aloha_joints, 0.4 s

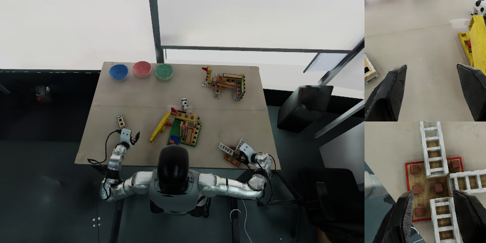R joints 20 -89 0 22 50 -11 67, 201 -339 76, 38 49 -78, 79 -61 0, 41. L joints 13 57 26 -27 -58 36 -8, 296 250 123, 90 -23 -36, -24 -97 1, 52. Camera -180 -18 1139, 48 0 -88, 4 -100 2
[0.232, 0.990, 0.461, -0.480, -1.008, 0.630, -0.143, 0.64, 0.342, -1.550, 0.007, 0.390, 0.880, -0.195, 1.171, 0.50]

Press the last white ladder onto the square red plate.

[-0.053, 0.961, 0.338, -0.311, -1.097, 0.807, 0.251, 0.65, 0.646, -1.482, -0.274, 0.003, 1.121, -0.160, 0.836, 0.53]
